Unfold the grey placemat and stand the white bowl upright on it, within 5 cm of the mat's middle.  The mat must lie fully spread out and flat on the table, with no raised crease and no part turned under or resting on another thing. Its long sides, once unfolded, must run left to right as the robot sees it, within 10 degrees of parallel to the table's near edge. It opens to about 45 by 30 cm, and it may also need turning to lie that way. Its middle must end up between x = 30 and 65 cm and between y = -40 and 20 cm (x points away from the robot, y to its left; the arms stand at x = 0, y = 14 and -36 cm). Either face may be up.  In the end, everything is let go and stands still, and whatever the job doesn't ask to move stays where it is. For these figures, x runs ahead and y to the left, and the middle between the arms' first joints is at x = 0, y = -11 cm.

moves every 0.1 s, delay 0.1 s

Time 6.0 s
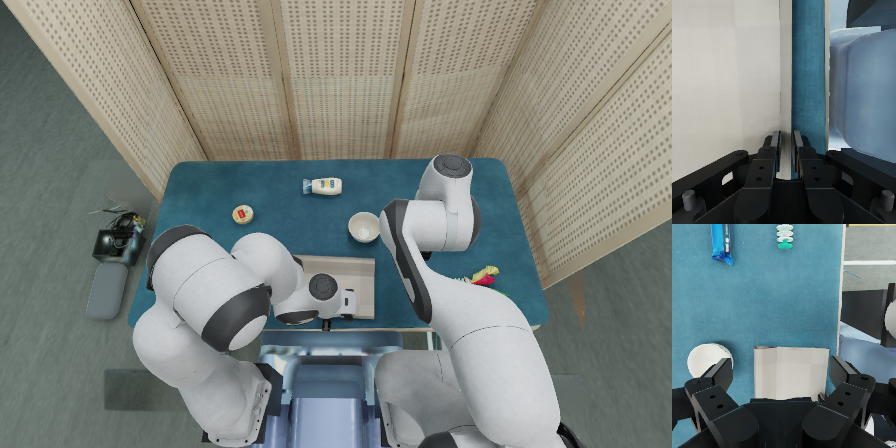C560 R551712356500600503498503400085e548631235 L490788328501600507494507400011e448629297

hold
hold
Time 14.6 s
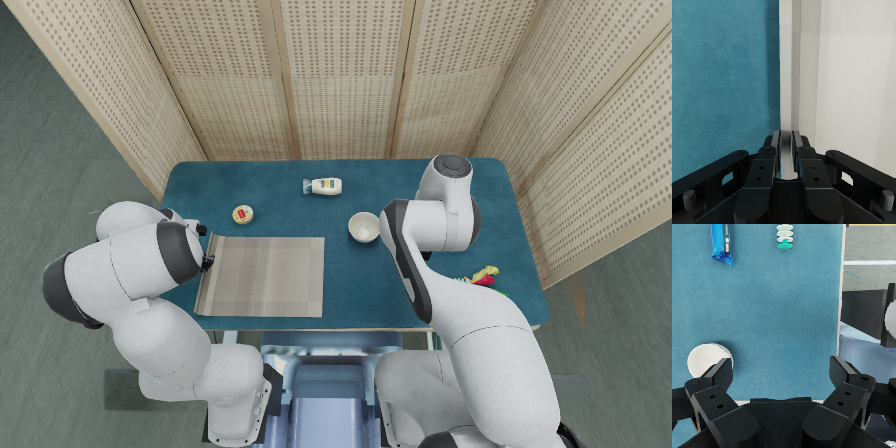C560 R551712356500600503498503400085e548631235 L383779366500600500600500498011e416628304

L493505500
L493504501
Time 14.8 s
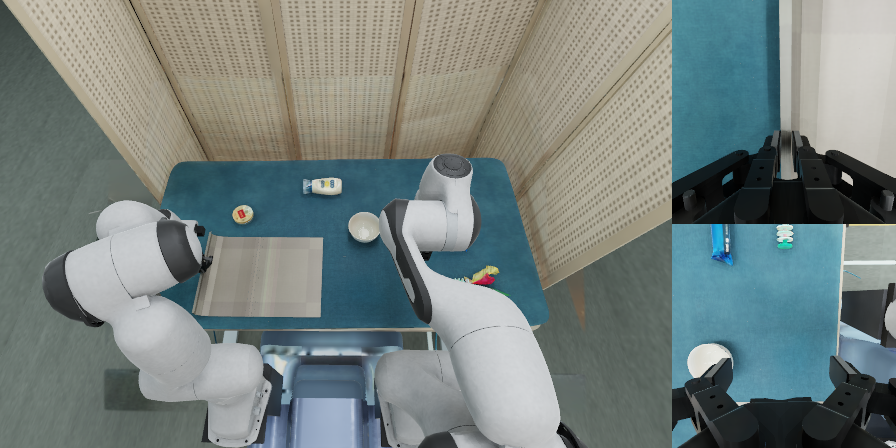C560 R551712356500600503498503400085e548631235 L381780366500600500600500498011e416628305

L493504500
L495503500
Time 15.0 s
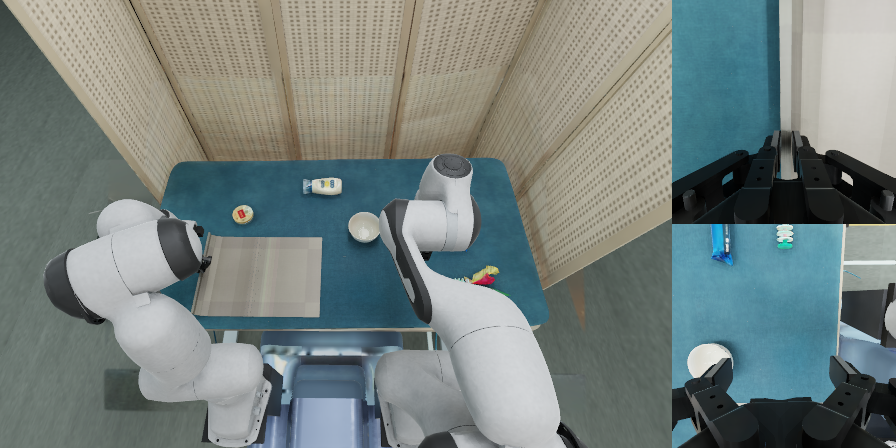C560 R551712356500600503498503400085e548631235 L380781367500600500600500498011e416629306

L498502500
hold
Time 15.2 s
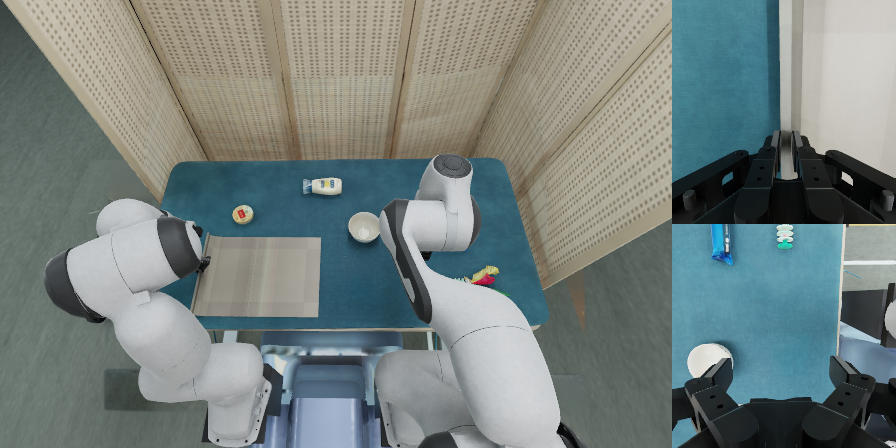C560 R551712356500600503498503400085e548631235 L379781366500600500600500498011e415629306

hold
hold
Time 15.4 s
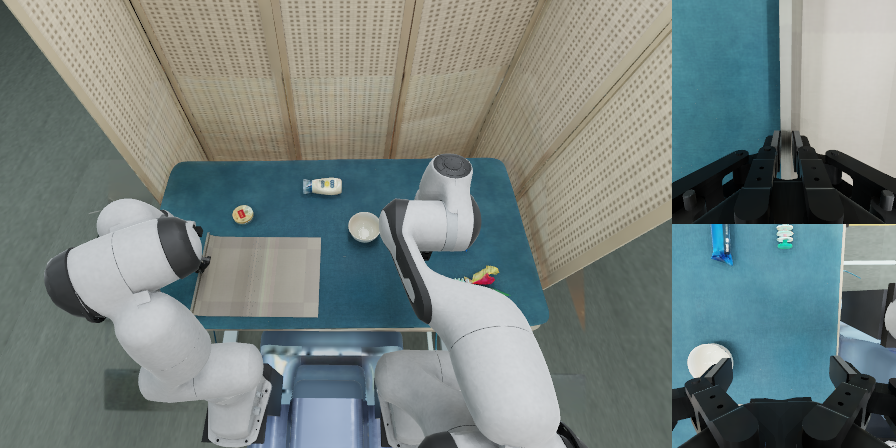C560 R551712356500600503498503400085e548631235 L379781367500600500600500498010e415629306

hold
hold
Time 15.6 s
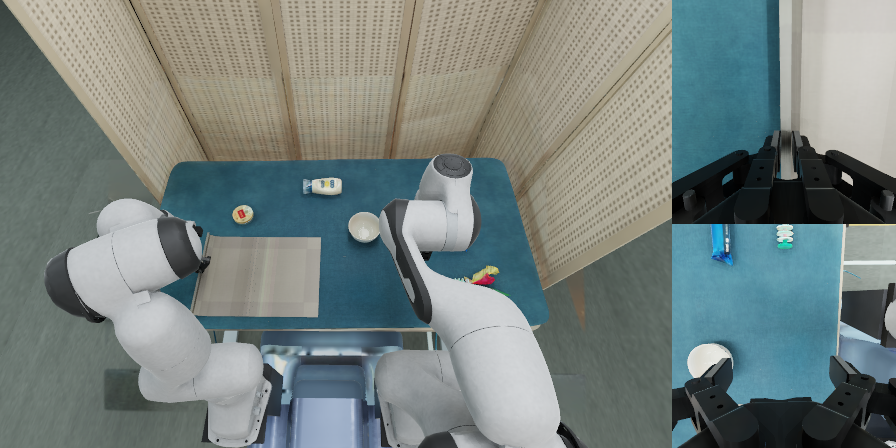C560 R551712356500600503498503400085e548631235 L379781367500600500600500498010e415629306

hold
hold
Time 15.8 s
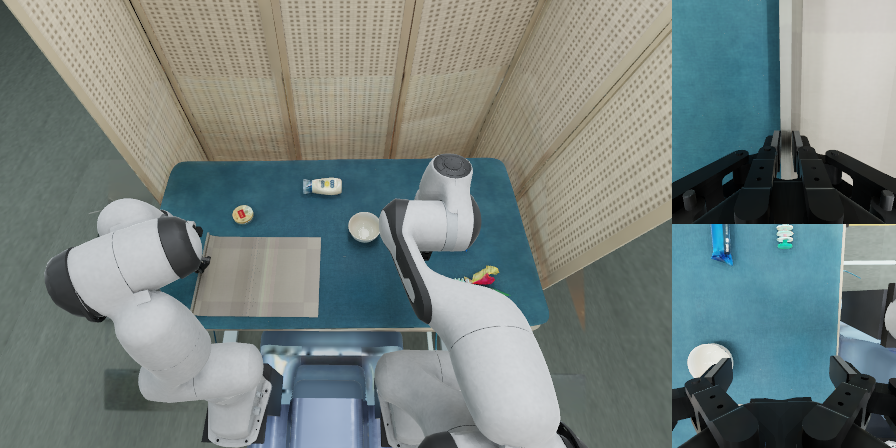C560 R551712356500600503498503400085e548631235 L379781367500600500600500498010e415629306

hold
R492510508501502500460 L497501500500500500534
R485520516502503500460 L494501500500500500534
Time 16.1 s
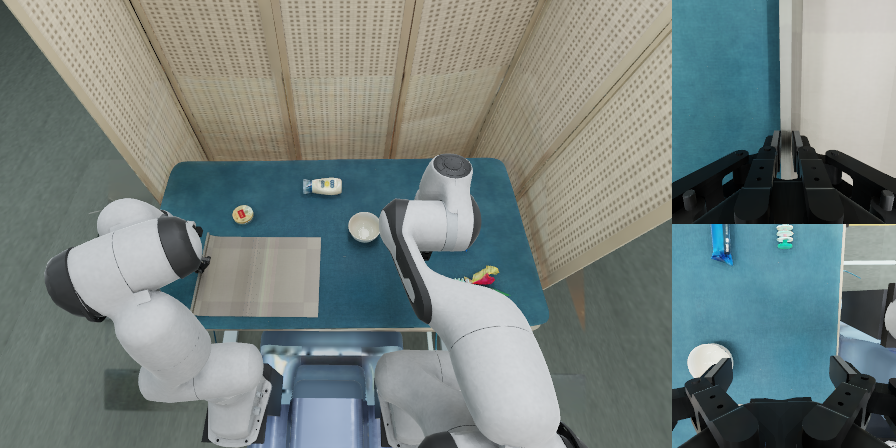C560 R551713357500600504496504400081e548631236 L379781367500600500600500498013e415629307

R480527520503503499463 L493500500500500500532
R481525520503504499472 L486501500500500500522
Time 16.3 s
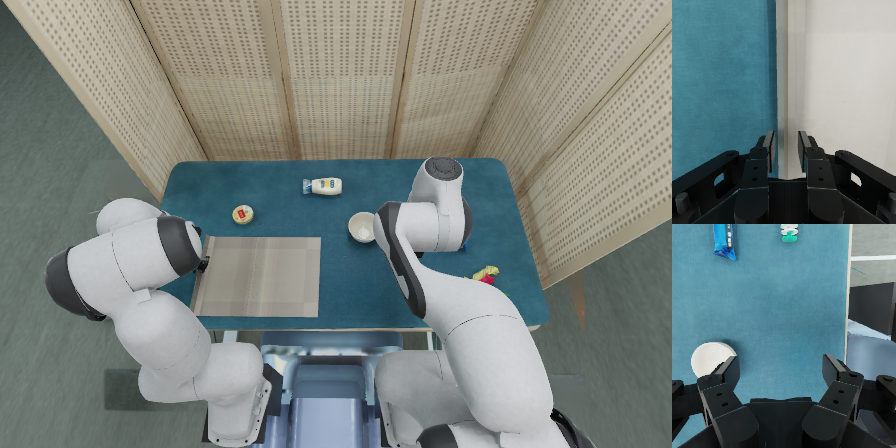C560 R548717360501600505495505400068e548629239 L378782367500600500600500498027e415630307

R482522519503504500481 L479504500500500499513
R482522518502504500489 L475505500
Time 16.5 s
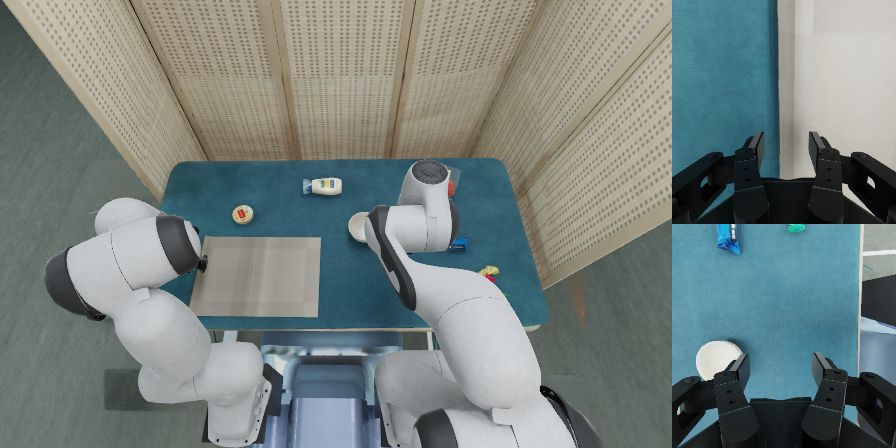C560 R543723365502600508491508401047e547627245 L373782367500600500600500498044e413630309

R483524520502504500500 L481491500
R482523520503504500500 L486476501
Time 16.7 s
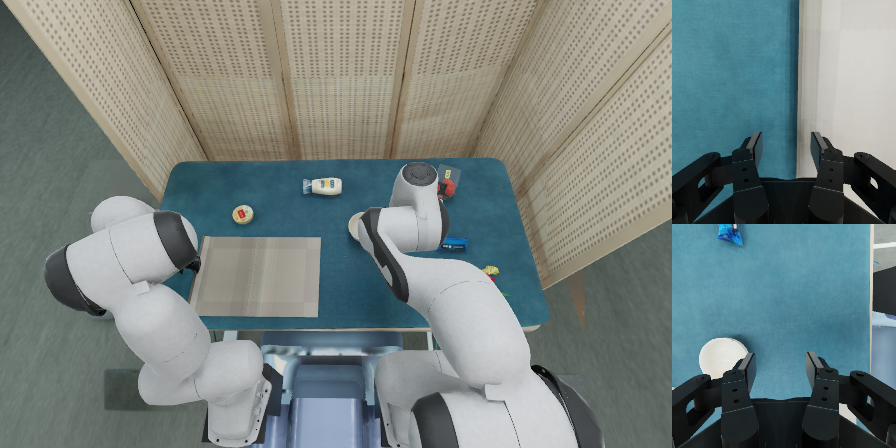C560 R540727368502600508489509401045e547626249 L369782367500600500600500498044e412631309

R482522519503503500500 L486469498
R483522518503503500500 L487468495
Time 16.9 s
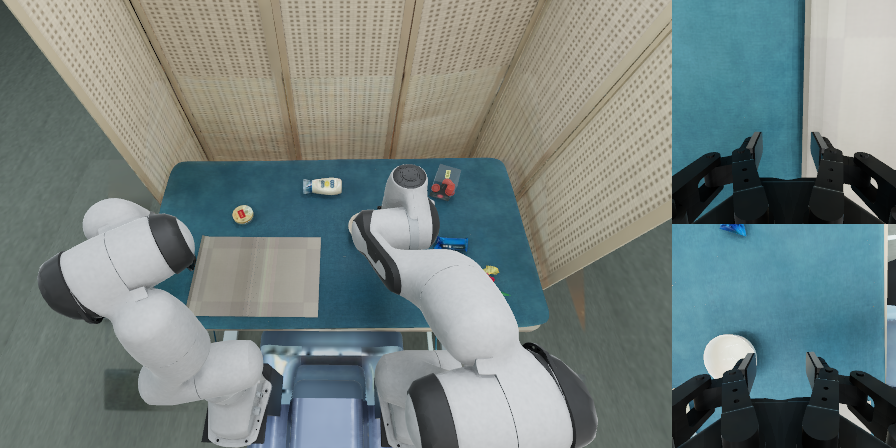C560 R537732371502599511486511402045e546624255 L366777367500600501600500498044e412629305

R483521518503504500500 L491469495
R484521518502504499500 L492465495
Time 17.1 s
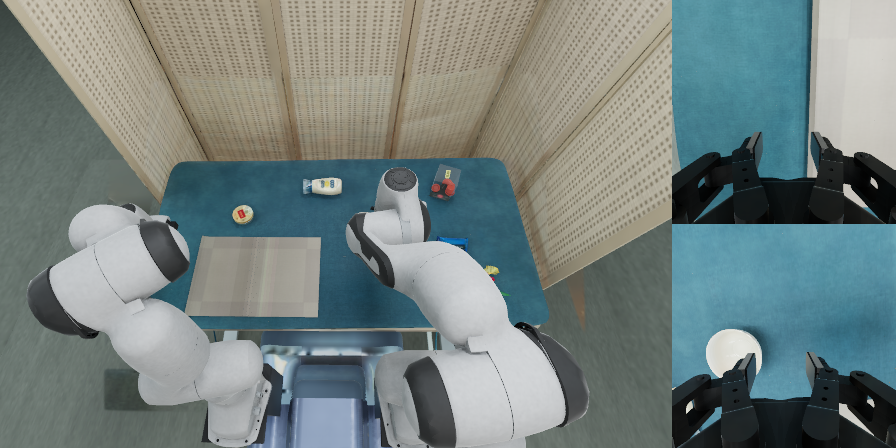C560 R532738376502599513483513402045e545623263 L363769366500600501600500498044e412627298

R489515513 L494475495
R490514514502502499500 L493476495
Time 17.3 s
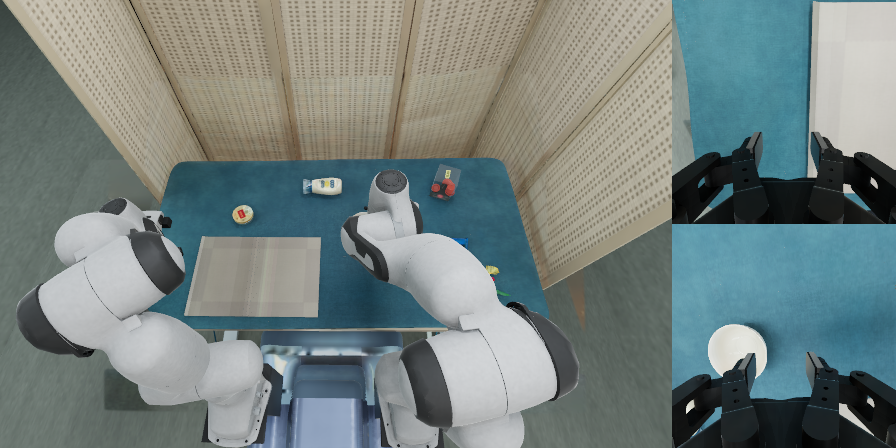C560 R529742379503599513482514403045e545623268 L361762366501600501600499498044e413625293

R488516516503503500500 L493474495
R483523518503504500500 L490464495
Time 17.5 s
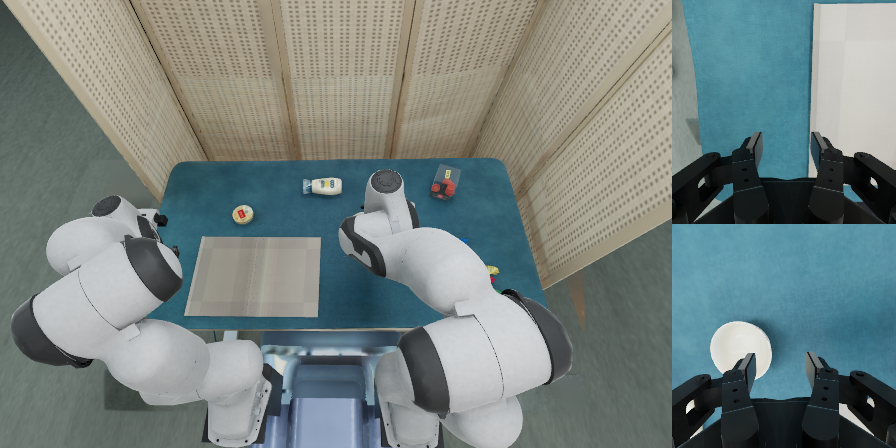C560 R527744381504599516479516403045e544623274 L360758365500600500600500498044e413624288

R488518513 L492473494
R492515514502502499500 L493477495
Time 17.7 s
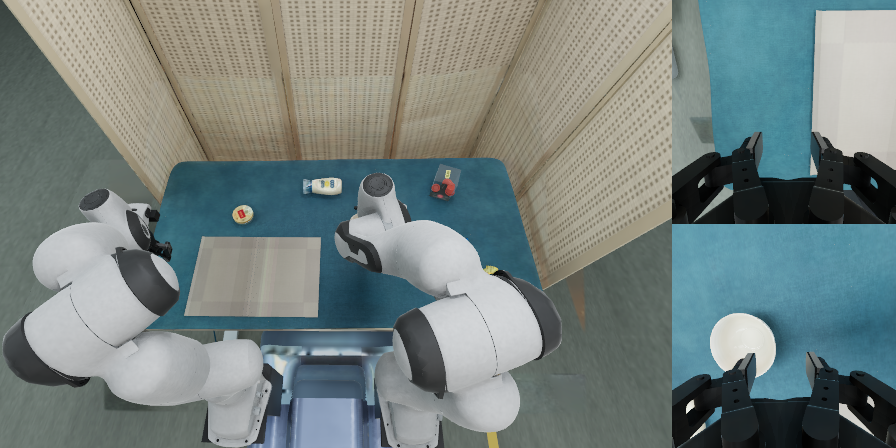C560 R524748384504599516478517404045e544623278 L358752364501600501600499498044e414624284

R489516514503503499500 L493475496
R484524516503504499500 L491465494
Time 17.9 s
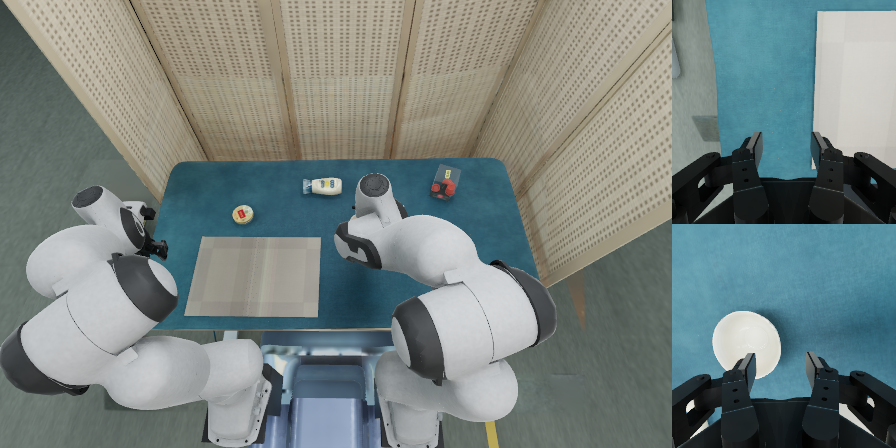C560 R523751386505598518476518405045e544624283 L356748364501600500600500498044e414623281

R489520512502503500500 L493473493
R497514509 L495482495
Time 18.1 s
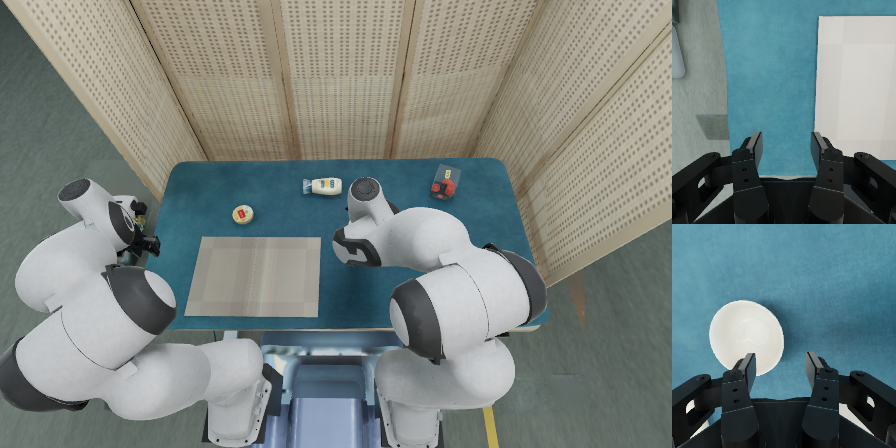C560 R519757390506598519473520406045e544625290 L354739363501600501600499498044e415623276

R499512504 L495486497
R497516502 L495482497
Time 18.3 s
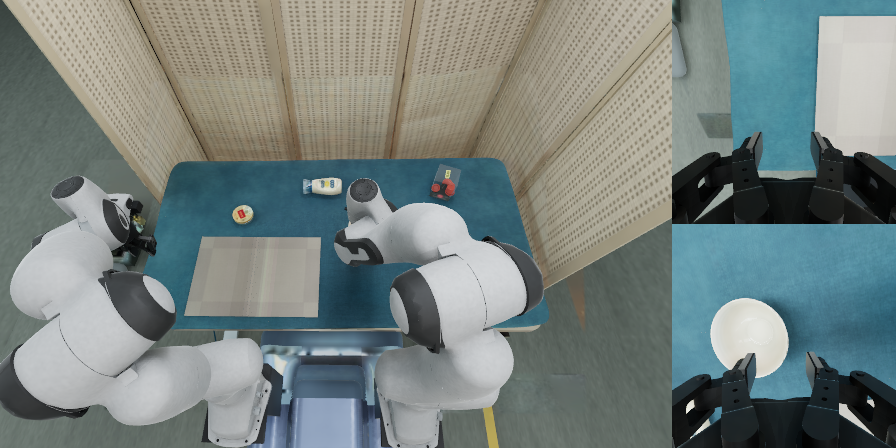C560 R519758390506598520473521406045e545626293 L353737363501600500600499498044e415623274

R498514503 L496484495
R499509504 L497490496
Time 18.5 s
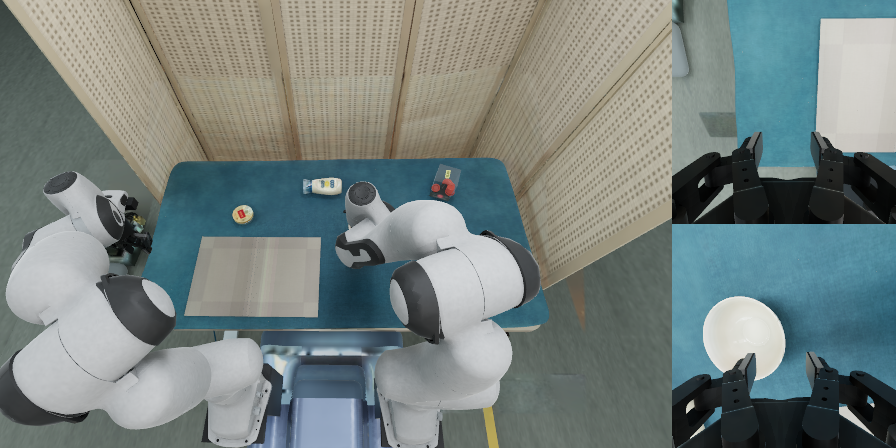C560 R519762390506598520473521406045e545626296 L352733362501600500600499498044e416623273

R499507503 L497493497
R499507502 L498493497
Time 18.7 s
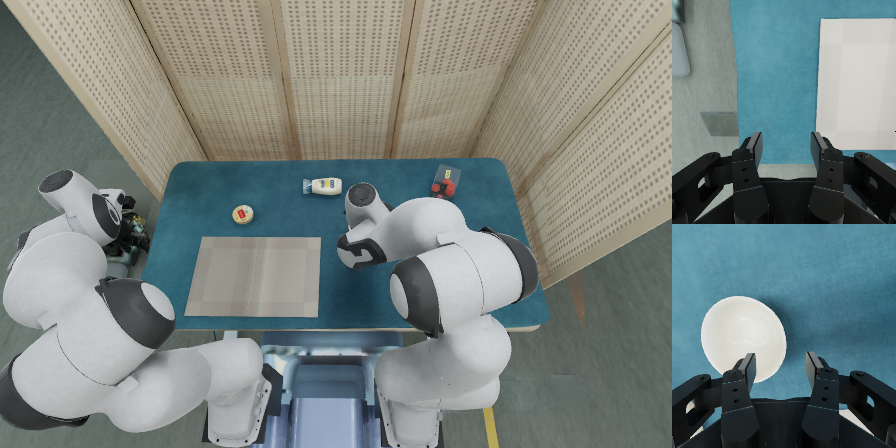C560 R519763391506598520473521406045e545627298 L352732362501600500600499498044e416623272

R499507502 L498492497
R499506502 L498492497
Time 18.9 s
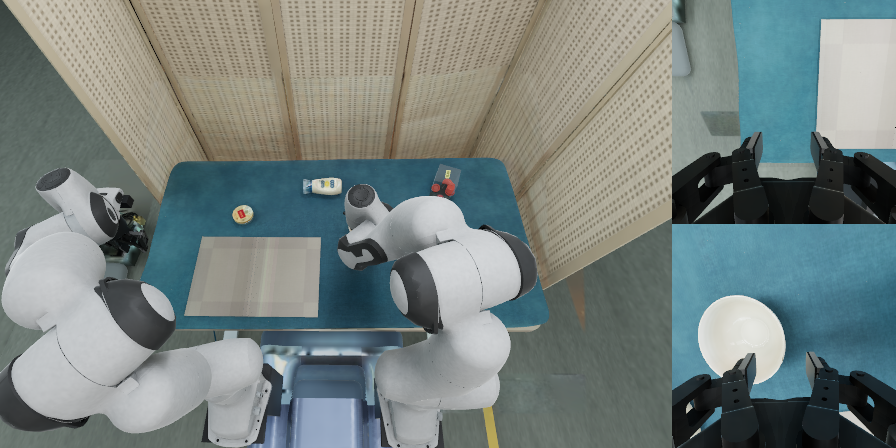C560 R518765391506598520473521406045e545628300 L351730362501600500600499498044e416623272

R498507502 L498493497
R499505502 L499495497
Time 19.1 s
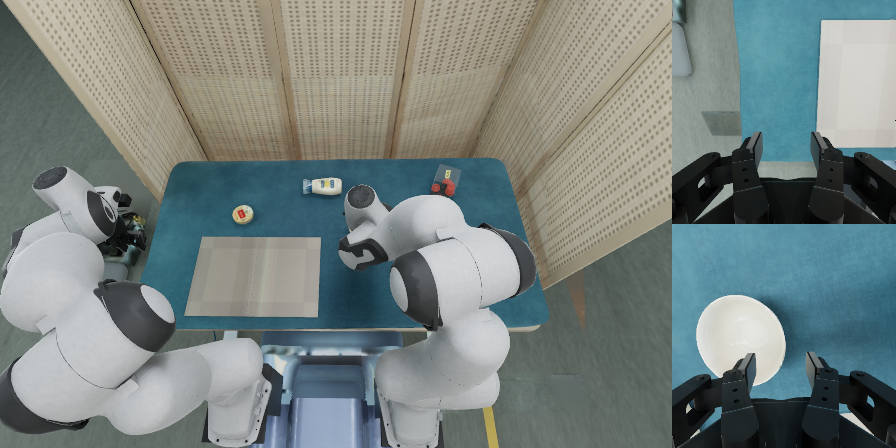C560 R518766391506598520473521406045e545628301 L351729362501600500600499498044e416623271

R500503502 L499498497
L500499498
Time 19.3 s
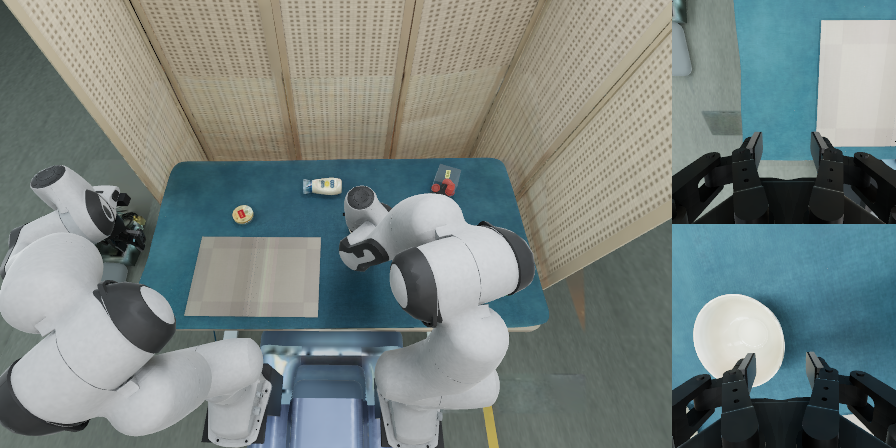C560 R518767391506598520473521406045e546628302 L350728362501600500600499498044e416623271

L500500498
L500500498
L500500498
hold
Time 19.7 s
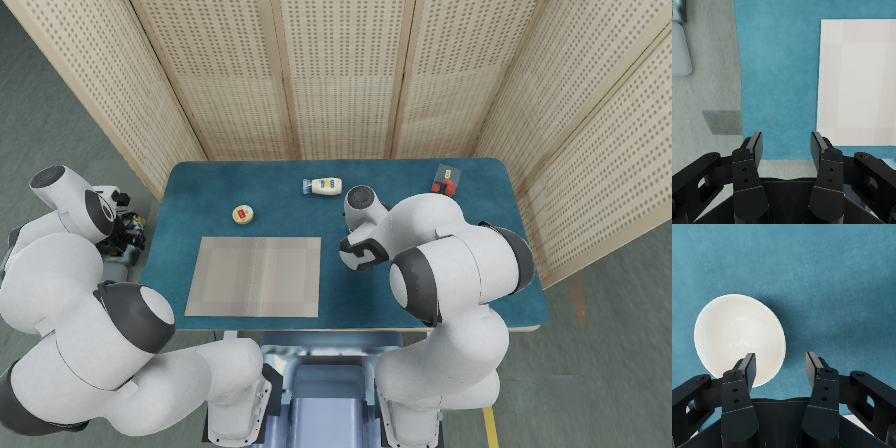C560 R518767391506598520473521406045e546628302 L350728361501600500600499498044e416623270

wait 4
R502511501
R504519502
